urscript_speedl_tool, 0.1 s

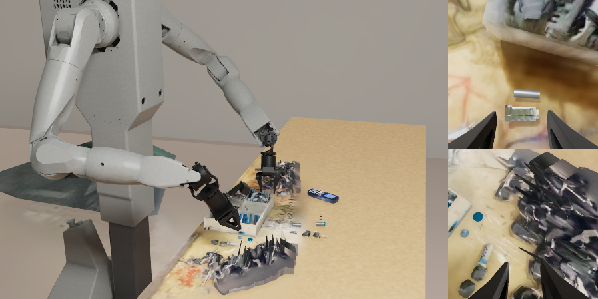R 35 765 1419, 55 82 15, 26 0 -96, 29. L 170 852 1852, -2 94 -33, -100 0 8, 46. Base. Camera 874, 0 34 94, 100 0 0

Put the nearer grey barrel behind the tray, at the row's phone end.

speedl(in_tool([0.000, 0.000, 0.000, 0.00, 0.00, 0.00]), a=5) # right
rq_move(173) # right
speedl(in_tool([-0.001, 0.005, 0.025, -0.03, 0.00, -0.02]), a=5) # left
rq_move(126) # left
set_base([0.000, 0.000, 0.00])
